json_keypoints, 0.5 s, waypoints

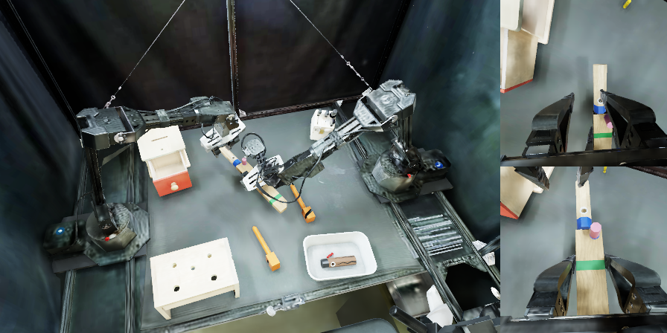R 98 19 67, 66 33 -68, 44 -90 0, 41. L 176 97 110, 24 12 -96, 45 -89 0, 39. Camera -510 150 905, 60 -13 -79, -22 -97 -1
{"right": {"points": [19.1, -20.0, 148.2, 84.6, 46.7, 66.9, 111.9, -8.4, 67.0]}, "left": {"points": [147.0, 83.2, 225.7, 188.9, 70.5, 110.1, 162.3, 123.6, 109.9]}}

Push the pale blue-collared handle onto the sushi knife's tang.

{"right": {"points": [20.7, -21.8, 119.5, 87.5, 35.3, 34.7, 107.5, -5.3, 35.2]}, "left": {"points": [72.5, 142.6, 227.7, 132.3, 128.8, 120.3, 113.3, 185.9, 119.2]}}
